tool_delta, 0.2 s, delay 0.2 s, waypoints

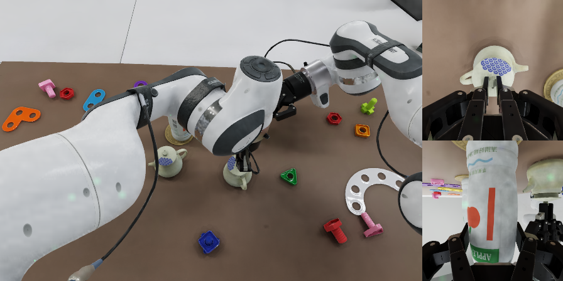R 128 635 482, -88 31 -35, 36 -1 -93, 65. L 80 661 324, 0 100 0, -3 0 100, 13. Camera 762, 0 86 51, 100 0 0

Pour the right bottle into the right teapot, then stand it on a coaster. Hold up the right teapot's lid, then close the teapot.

R511497504499500500459 L498503510500500500487
